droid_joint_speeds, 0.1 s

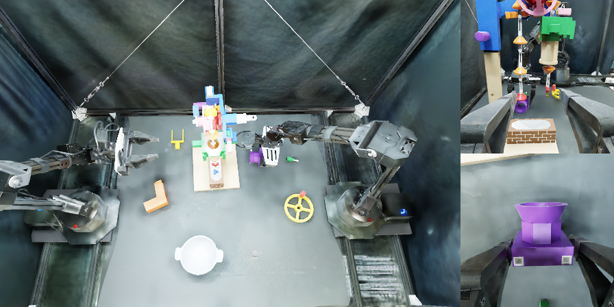R joints -39 10 30 15 38 -47, 210 -151 27, 1 25 -97, 100 -4 0, 60. L joints 71 -15 70 67 -87 -35, 148 205 243, 3 -98 19, -100 -2 5, 48. Camera -251 -6 1043, 43 -2 -90, -2 -100 2

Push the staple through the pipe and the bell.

[0.00, 0.00, 0.01, 0.00, -0.01, 0.01, 0.03, 0.00, 0.00, 0.00, 0.00, 0.00, 0.00, 0.20]
